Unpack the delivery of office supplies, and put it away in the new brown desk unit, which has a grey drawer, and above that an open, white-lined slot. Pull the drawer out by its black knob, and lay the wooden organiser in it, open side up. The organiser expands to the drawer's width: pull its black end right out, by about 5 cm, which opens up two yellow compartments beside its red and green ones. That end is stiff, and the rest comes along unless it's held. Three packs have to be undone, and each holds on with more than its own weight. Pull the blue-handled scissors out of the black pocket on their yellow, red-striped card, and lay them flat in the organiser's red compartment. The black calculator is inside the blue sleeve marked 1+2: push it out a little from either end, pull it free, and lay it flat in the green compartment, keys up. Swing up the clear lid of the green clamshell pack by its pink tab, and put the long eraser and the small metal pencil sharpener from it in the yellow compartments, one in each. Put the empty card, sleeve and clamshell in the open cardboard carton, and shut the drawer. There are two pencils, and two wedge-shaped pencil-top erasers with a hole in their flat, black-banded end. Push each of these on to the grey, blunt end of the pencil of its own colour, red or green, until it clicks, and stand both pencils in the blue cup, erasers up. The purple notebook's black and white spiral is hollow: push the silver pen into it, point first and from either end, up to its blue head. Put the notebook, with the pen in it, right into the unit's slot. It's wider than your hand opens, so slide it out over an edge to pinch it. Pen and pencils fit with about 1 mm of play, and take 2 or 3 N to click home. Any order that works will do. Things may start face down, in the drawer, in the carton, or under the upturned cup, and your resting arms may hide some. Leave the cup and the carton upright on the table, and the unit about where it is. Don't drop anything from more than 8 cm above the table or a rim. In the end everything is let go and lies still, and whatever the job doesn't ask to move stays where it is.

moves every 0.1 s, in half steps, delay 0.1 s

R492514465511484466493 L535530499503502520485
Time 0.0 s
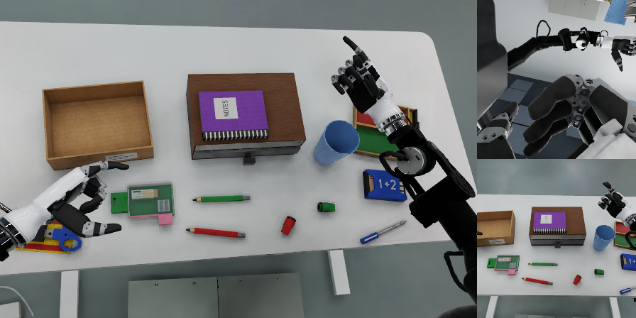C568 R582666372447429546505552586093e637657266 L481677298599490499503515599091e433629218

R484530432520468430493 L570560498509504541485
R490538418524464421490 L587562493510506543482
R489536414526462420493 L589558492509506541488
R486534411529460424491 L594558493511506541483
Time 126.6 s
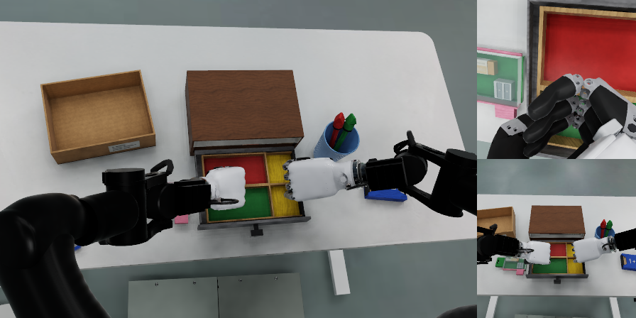C568 R571717316506599486401504487005e633626279 L525718310481598490594521528000e469620274

L505496496488466539500
L507498496488466539500
L508498500489466536500
L510500499493484521500
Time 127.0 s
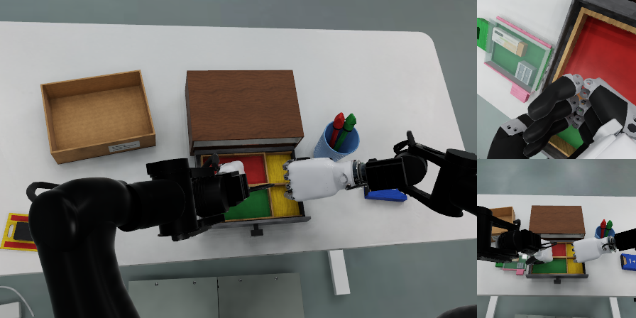C568 R571717316506599486401504487005e633626279 L523718310461589474575547547000e478619277

L513500501
L506500500
L504500501
L506500498
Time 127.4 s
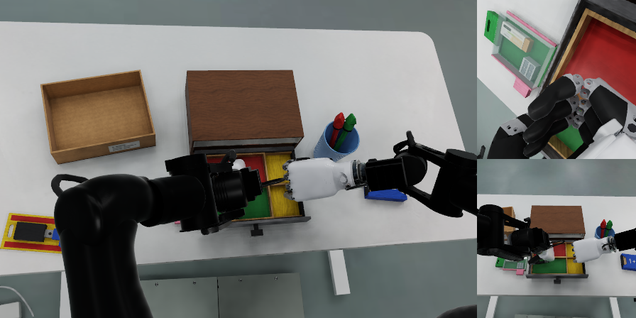C568 R571717316506599486401504487005e633626279 L524718310459587473574549546000e482619278

L506500498
L504500499
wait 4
L496500499
L491500498
L490500501
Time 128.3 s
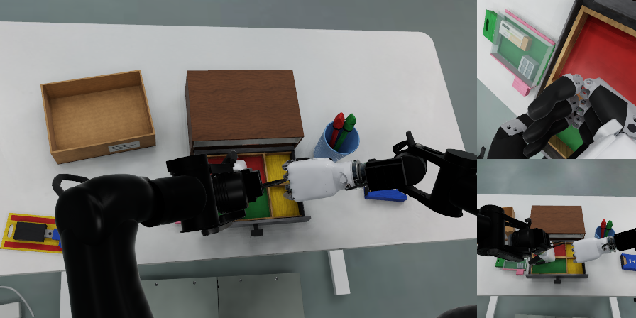C568 R571717316506599486401504487005e633626279 L524718310459588474575548546000e482619278

L488498501
L484498500
L488500501
L488500501
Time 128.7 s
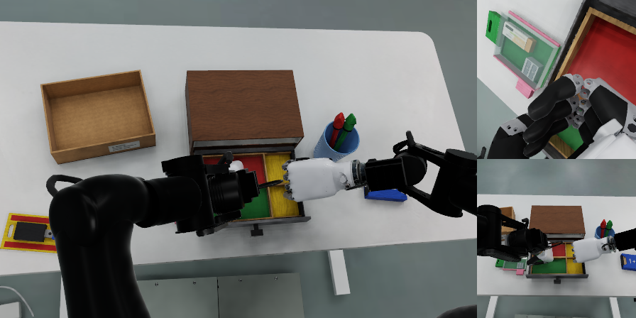C568 R570717316506599487401504487005e633626279 L522718310459588474575548546000e480619278

L486500502
L486500502
L490500501
L490500501
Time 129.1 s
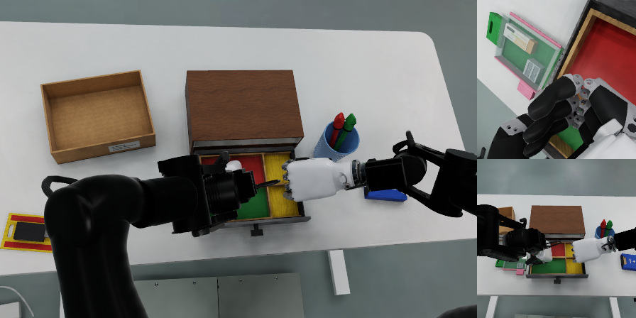C568 R570717316505599487401504487005e633626279 L522718309460588474575548545000e480618278

L490500503
L490500503
L490500503
L492500502
L500500500500500500500
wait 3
R502502501500500500524
R502502501500500500524
R502500499500500500512
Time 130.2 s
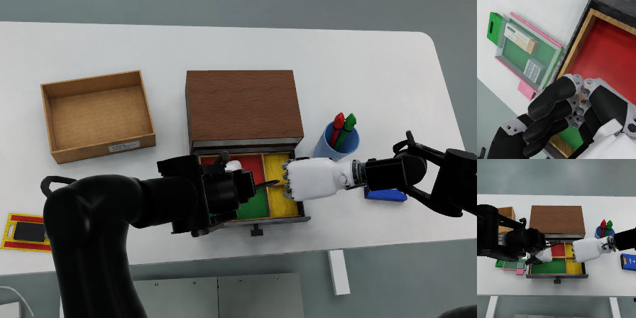C568 R571716316505599487401504487018e633626279 L522718309460588474575548545000e480618278

R499500496
R497500497
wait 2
R499474498 L504470501500498500514
R501446496 L509440502501496498506
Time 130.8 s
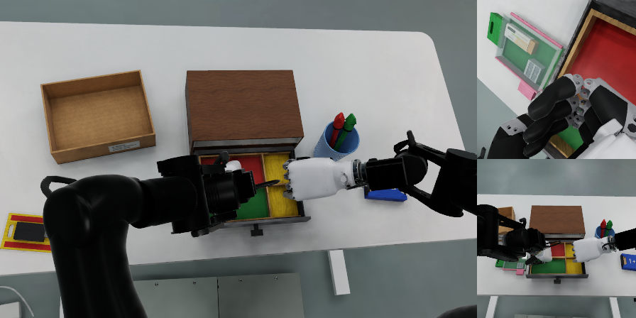C568 R571714315506599486401504486018e635623278 L522714309460588473575548546003e475616276

R512432499 L488422508512466482516
R523436492 L458422507518436468517
R515462496 L410450506518430466527
R505486503 L387476504518432466522
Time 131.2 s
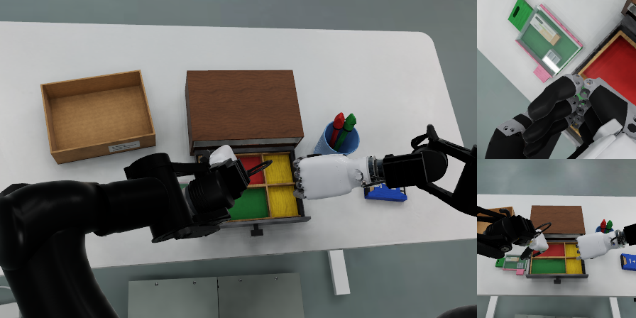C568 R574704314505599487401504487018e638618277 L515702311487596474561528574025e463613269

L380500500516432467527
L380516500514434469520
L387542495514432467520
L397560493515428465514e449552433
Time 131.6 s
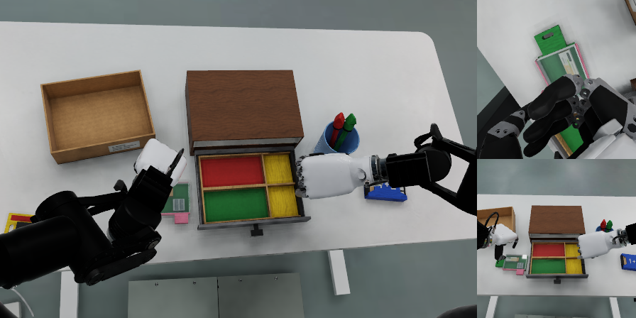C568 R574704314505599486401504487018e639617276 L490704313526596493517502598056e445618254

L430582486511442472507e475566463
L458596484505454480500
L492562486501478487500
L503524489497496497500
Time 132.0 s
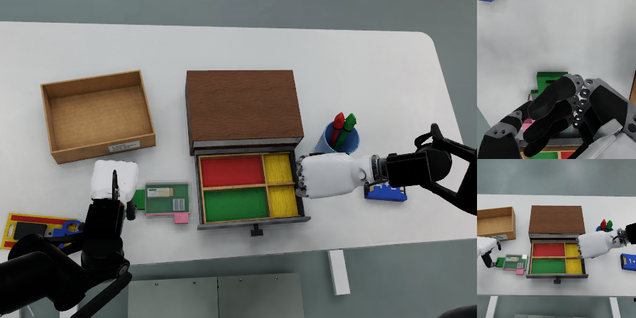C568 R574704314505599487401504487018e639617276 L482717310537593506491498600058e441626249

L504504499
hold
L504500501
hold
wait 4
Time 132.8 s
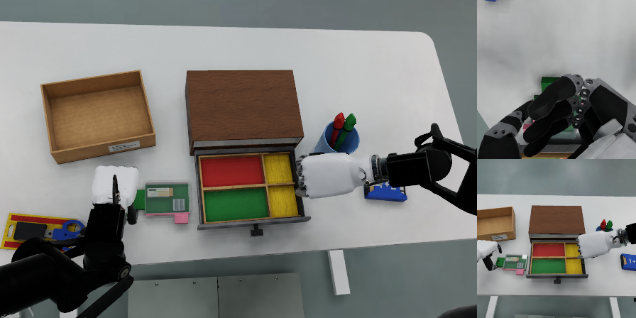C568 R574704314505599487401504487018e639617276 L482718310537593505491498600058e442628249

L501510502
L500518500501502498500
L501522498
L499514496
L499512496
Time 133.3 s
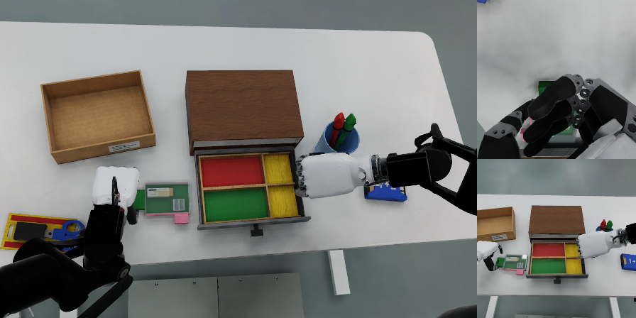C568 R574704314505599487401504487018e639617276 L482720311538592506492497600058e442629249

L499512496
L499516496
L499516498
L499512498
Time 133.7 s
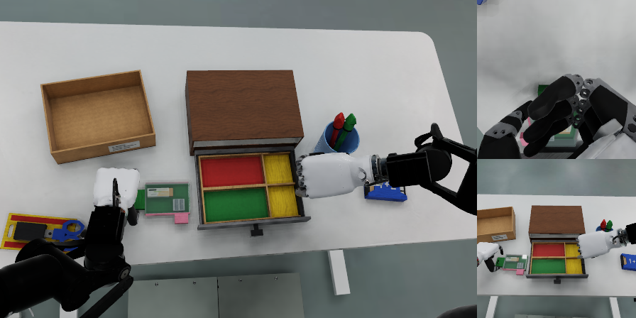C568 R574704314505599487401504487018e639617276 L482723311538592506492497600058e443631250

L499506498
L499502498
L499504496499500502492
L499506496499500502492
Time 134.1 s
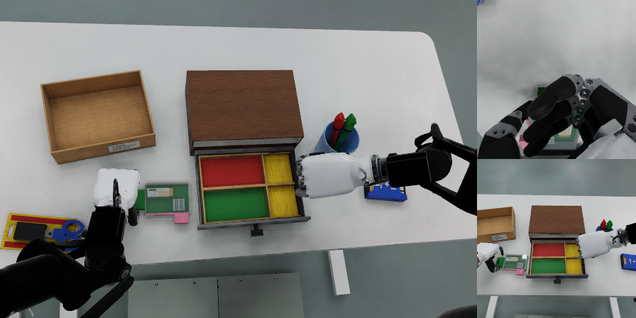C568 R574704314505599487401504487018e639617276 L482723311538592506492497600058e443631250

L501506498500502500486
L498504499500502500488
L498504499e504494507
L496502499e504494507
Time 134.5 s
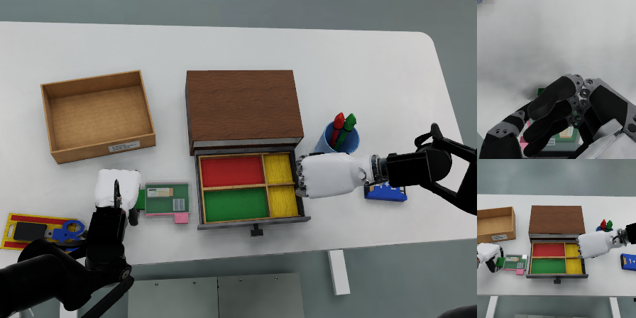C568 R574704314505599487401504487018e639617276 L482725310538592505493498600044e443631251

L502496506502500499460
L499498502500498500460
L498502499500498500464
L500500500500500500464
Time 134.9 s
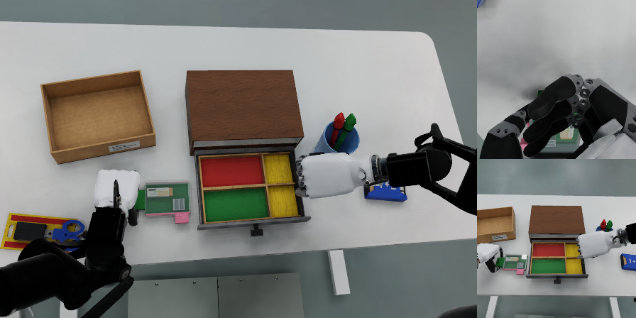C568 R574704314505599487401504487018e639617276 L482724310538592505492497600041e443631251

L500502500500500500464
hold
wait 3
L500468500
L500436500
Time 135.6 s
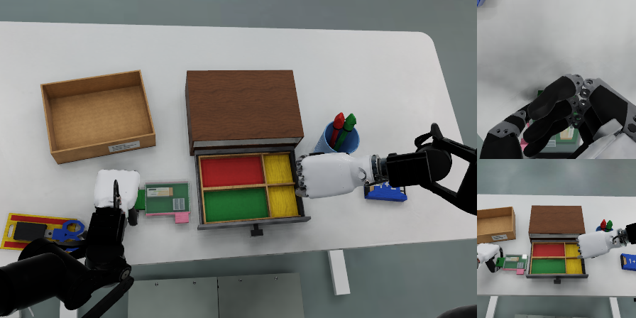C568 R574704314505599487401504487018e642616274 L483721310538592504493499600041e442627250

R537468500497518513506 L520408513502514499490
R572436499497534526506 L539398521501526498490
R594422502499542534507 L567410532503526497490
R591420498499544535506 L582428536506522498490
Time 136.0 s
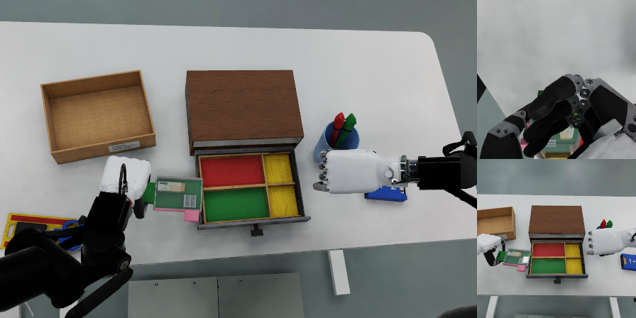C568 R585693314487598486401487506023e652613265 L491705313539592499506499600041e442620251

R592422496501546535509 L603446534503524497490
R587422493506544536508 L609458535501522498490
R560436486499544550515 L613468536501522498490
R532448479493544564513e539532421 L617472535501522498490
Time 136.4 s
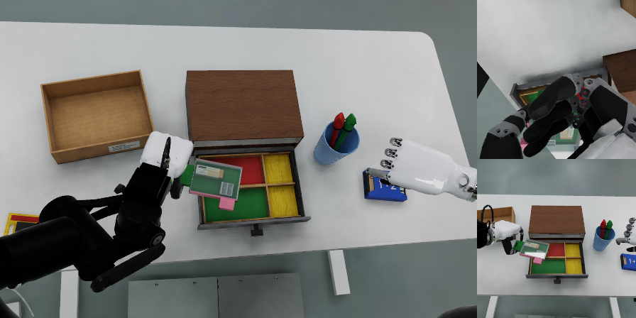C568 R600675313448586498421453538036e666615246 L514696321540591493522498598041e451619261

R488498478480536572511e531604440 L617476535501522498490
R455534479473532582507 L619480534501522498490
R428560480463536599505e490726439 L619484534501524498490
R421572482455546616500e455764417 L620484532501524498490
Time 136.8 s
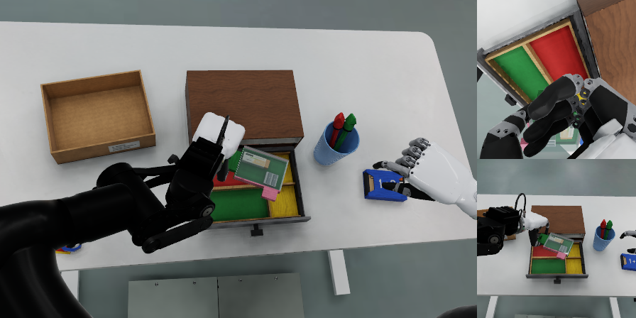C568 R592675311423563498444434551043e666632237 L534693327540591488535497594041e462620270

R413588486445552617500e415766407 L573490517499514498490
R410598487441550609500e377738405 L528494503
R409572494457530572500e382656441 Le507486502
R410530504478512535500 Le507484502
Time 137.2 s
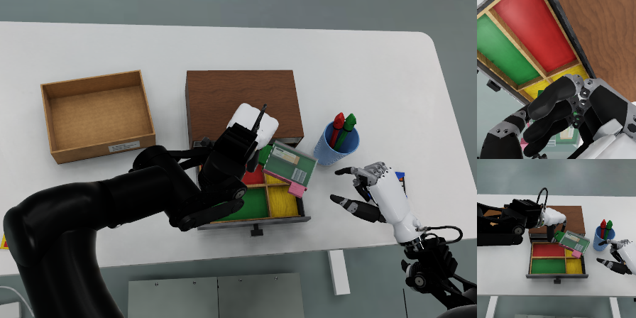C568 R572690309401504512507441580043e653668228 L543693329540590484540498592041e470620274

R453504511492506515500 L505492505
R482500501 L505496503
hold
hold
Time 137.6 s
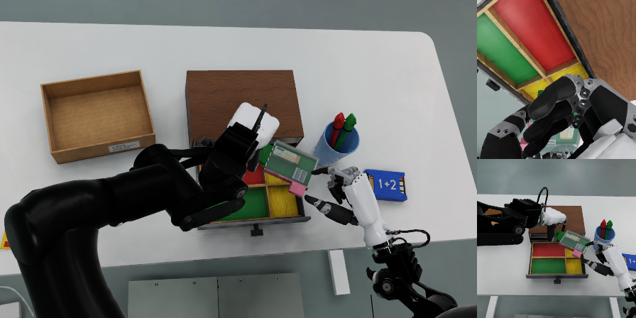C568 R568691310401500513511443581043e646675227 L544692330540590485541497591041e470619274

hold
hold
hold
R483502505495500505500
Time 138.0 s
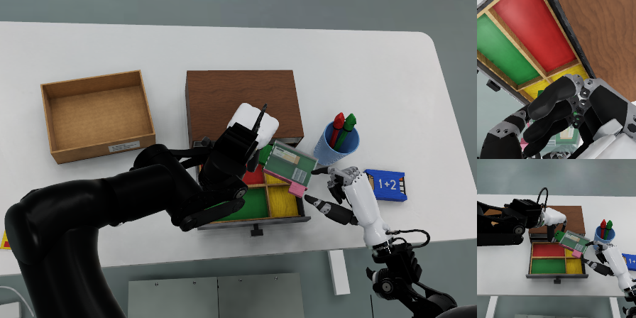C568 R568691310401499513511443581043e645675227 L543692330540590485540497591041e470619274

R466504511492500510500
R470494510494498510500
R483484507497498505500e474518482
R495476504e480516472
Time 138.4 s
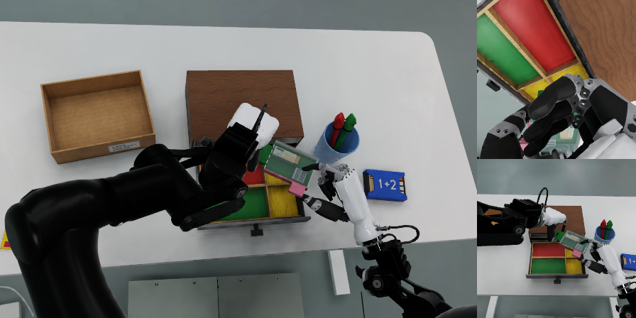C568 R563690312401496512513446583043e642677228 L544692330540590485540497591041e471619274

R501474502
R504464505
R505454511
R510446522e499502496
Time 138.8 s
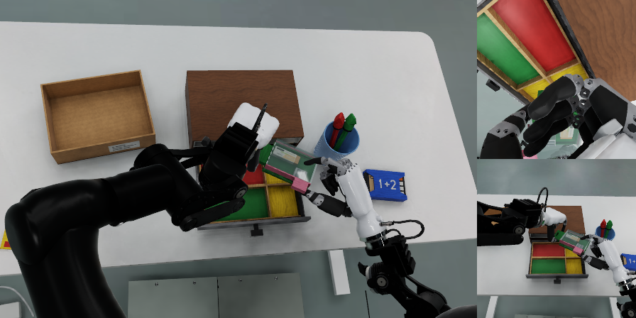C568 R563683314401495513514448584043e641678226 L544692330540590485540497591041e471619274

R512442530e496502501
R519446540
R522448550
R526460559
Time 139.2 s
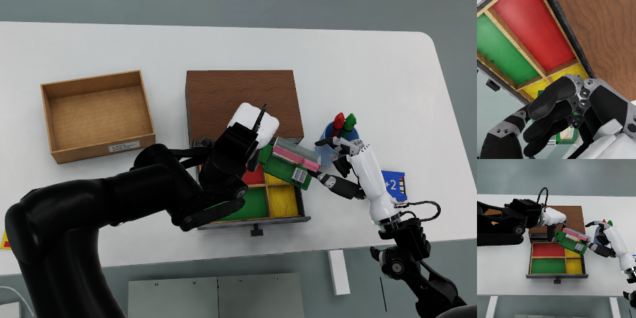C568 R566673322401494512514448584043e642677229 L544692330540590485540497591041e471619274

R530474564
R528490565
R528500565
R526512559
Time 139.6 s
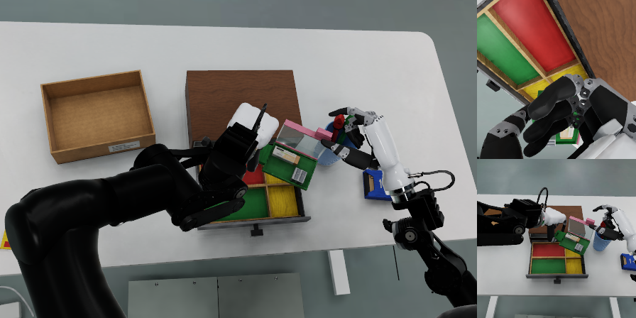C568 R572670335401494513514447584043e642675238 L543692330540590485540497591041e471619274

R523516556
R535510515
R550502478
R558504461
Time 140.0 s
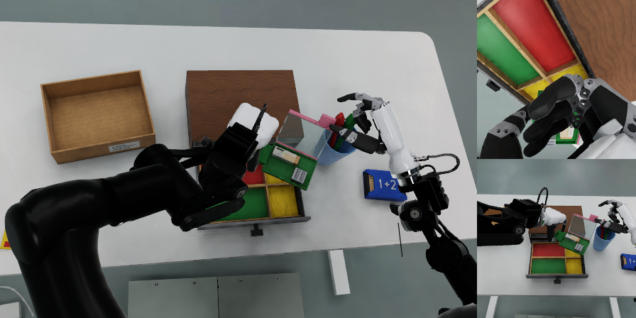C568 R579672339401494513514447583043e642674241 L543692330540590485540497591041e471619274

R557506460
R534504474
R512504491
R499498496
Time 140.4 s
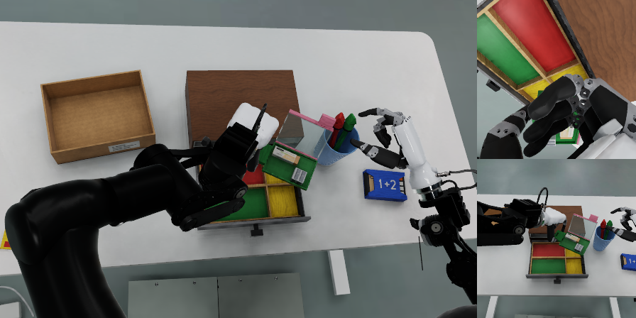C568 R587673334401495513514447584043e647672235 L543692330540590485540497591041e471619275

hold
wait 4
L488502530501484502490
L476506563501468504490
L471508576501464504490
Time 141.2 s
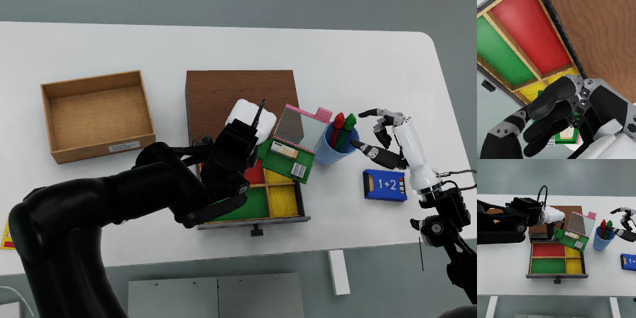C568 R587673334401495513514447584043e647672235 L540692338541591491526497596041e474620276

L474510573501466504490
L476518565501462504490
L480526555499460504490e562514514
R461520517480502472500 L494532531499472504490e555510510
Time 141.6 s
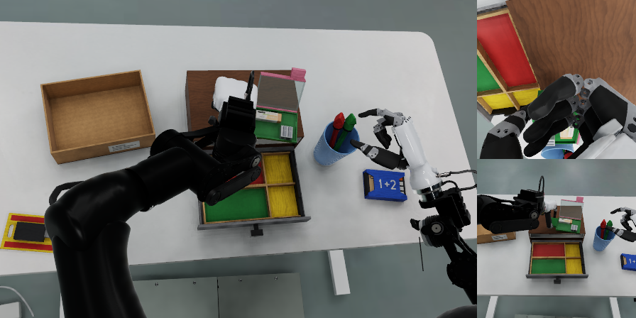C568 R586675334401499514512450586043e648670238 L533697350538592502499498600041e482624278

R420540534462504444500 L507524517503486503490
R400530536461502434496 L507526504
R398524538464502435500 L500530500
R402528537463500433500 L498516501
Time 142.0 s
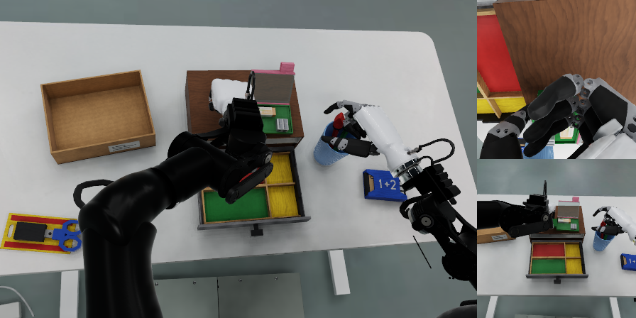C568 R568686342413549509498478598043e641664254 L535701351538593504495498600041e488625279

R406534536460500430500 L498506499e509486502
R435542528468502444500 Le511480503
R457546516476500459500
R485536506486502479500
